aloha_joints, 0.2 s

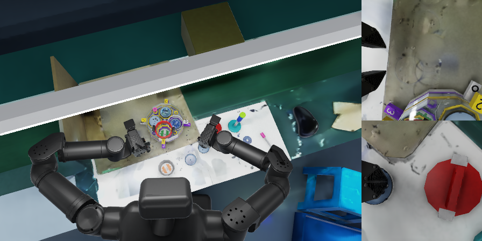R joints -60 -50 87 -105 -150 6 -72, 379 -173 10, 1 0 -100, -41 -91 0, 0. L joints 95 123 71 -134 163 -17 74, 308 157 96, -1 0 -100, 47 -88 0, 41. Camera 76 -48 1329, 32 1 -95, 6 -100 1
[1.654, 2.143, 1.241, -2.333, 2.839, -0.291, 1.297, 0.38, -1.055, -0.879, 1.525, -1.839, -2.625, 0.099, -1.260, 0.00]

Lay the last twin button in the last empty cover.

[1.654, 2.143, 1.241, -2.333, 2.839, -0.291, 1.297, 0.38, -1.059, -0.883, 1.522, -1.848, -2.633, 0.099, -1.266, 0.00]
